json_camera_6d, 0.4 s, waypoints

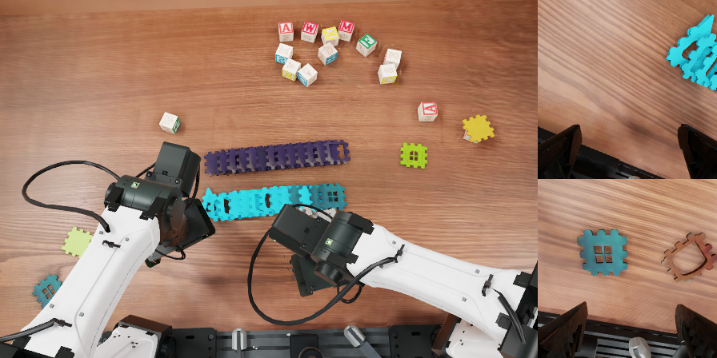R 106 163 802, 5 33 94, 97 -24 4, 76. L -155 105 800, -3 30 95, 88 -45 17, 74. Camera 887, -3 -31 -95
{"right": {"position": [0.106, 0.163, 0.802], "rotation": [-0.241, -0.912, 0.332, 0.969, -0.243, 0.036], "gripper": 0.076}, "left": {"position": [-0.155, 0.105, 0.800], "rotation": [-0.482, -0.839, 0.253, 0.876, -0.452, 0.170], "gripper": 0.074}}

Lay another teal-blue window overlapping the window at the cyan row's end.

{"right": {"position": [0.098, 0.159, 0.801], "rotation": [-0.243, -0.917, 0.316, 0.969, -0.241, 0.048], "gripper": 0.076}, "left": {"position": [-0.223, 0.138, 0.795], "rotation": [-0.521, -0.811, 0.266, 0.853, -0.490, 0.176], "gripper": 0.076}}
